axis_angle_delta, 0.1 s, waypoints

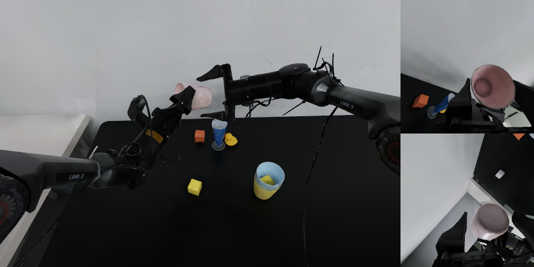R 459 32 274, 23 91 -35, -74 -7 -66, 90. L 436 86 291, 88 -46 9, -33 -47 81, 74. Camera 20 33 629, 66 2 -75, -1 -100 -4

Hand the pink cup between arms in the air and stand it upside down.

right position: 0.1 0.0 0.0; rotation: 0.56 -0.01 0.83 0.6; gripper: 5.4
left position: 0.0 0.0 0.0; rotation: 0.35 0.31 -0.89 0.5; gripper: 6.7
